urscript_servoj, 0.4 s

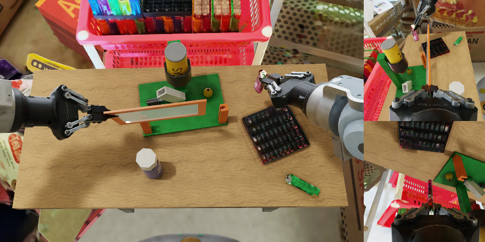R joints -133 -11 102 130 -72 37 -25, 470 -175 695, 61 35 -71, -49 87 1, 9. L joints 68 41 -28 -122 -79 -8 37, 374 127 748, 20 -71 -68, -98 -10 -18, 4. Camera 136 -29 1364, 34 4 -94, -1 -100 -4
servoj([-2.3207, -0.1881, 1.7846, 2.2746, -1.2584, 0.6428, -0.4361]) # right
rq_move(232) # right
servoj([1.1810, 0.7072, -0.4834, -2.1369, -1.3786, -0.1442, 0.6423]) # left
rq_move(245) # left

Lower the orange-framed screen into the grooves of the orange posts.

rq_move(255) # right
servoj([1.3898, 0.7884, -0.6887, -2.0095, -1.5406, -0.0821, 0.7025]) # left
rq_move(255) # left
